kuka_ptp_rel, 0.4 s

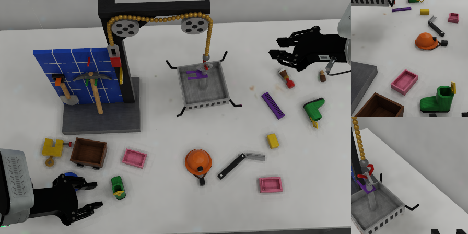R joints 38 89 74 50 -78 52 -73, 499 -167 168, 46 61 -65, 80 -60 0, 24. L joints -51 -106 100 -50 58 89 -13, 270 203 45, 21 -71 -67, -96 -28 0, 33. Camera 102 53 794, 39 -2 -92, -6 -100 0

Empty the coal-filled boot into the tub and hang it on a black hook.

R: PTP_REL {A1 1.82, A2 0.29, A3 1.56, A4 -5.36, A5 1.79, A6 2.55, A7 -4.58}
R: GRIP(24.8)
L: PTP_REL {A1 1.11, A2 -0.13, A3 0.70, A4 2.85, A5 0.57, A6 -0.98, A7 -0.26}
L: GRIP(34.1)
